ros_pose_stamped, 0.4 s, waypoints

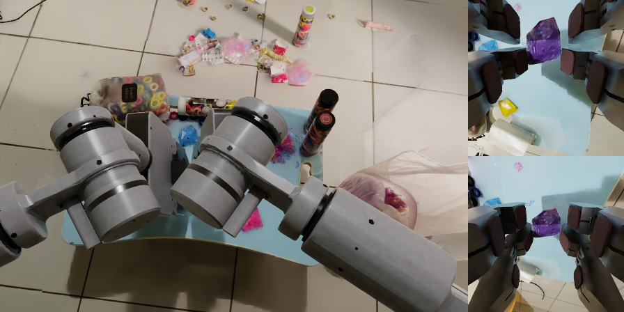R 539 -13 74, 16 17 -97, -99 1 -16, 66. L 538 26 68, 18 -17 -97, -98 1 -18, 50. Base. Camera 276 -34 884, 37 -6 -93, -4 -100 5
right_pose: {position: {x: 0.5387, y: -0.0127, z: 0.0744}, orientation: {x: -0.704, y: 0.700, z: 0.004, w: 0.117}}
right_gripper: {position: 0.0664}
left_pose: {position: {x: 0.5384, y: 0.0257, z: 0.0676}, orientation: {x: -0.691, y: 0.712, z: -0.122, w: 0.006}}
left_gripper: {position: 0.0501}
base: {forward: 0.0000, left: 0.0000, turn_left: 0.000}

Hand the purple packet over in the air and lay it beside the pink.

right_pose: {position: {x: 0.5427, y: -0.0155, z: 0.0739}, orientation: {x: -0.705, y: 0.700, z: 0.001, w: 0.117}}
right_gripper: {position: 0.0583}
left_pose: {position: {x: 0.5397, y: 0.0238, z: 0.0695}, orientation: {x: -0.693, y: 0.710, z: -0.124, w: 0.006}}
left_gripper: {position: 0.0493}
